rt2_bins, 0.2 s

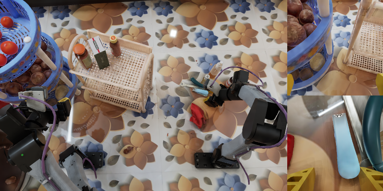R 312 -296 21, 23 53 -82, 89 -45 -4, 48. L 194 353 305, 83 -3 -56, -2 -100 3, 93. Camera -26 23 987, 33 0 -94, 0 -100 0

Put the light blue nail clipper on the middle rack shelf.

0 130 132 128 128 128 129 124 128 128 128 128 128 128 0
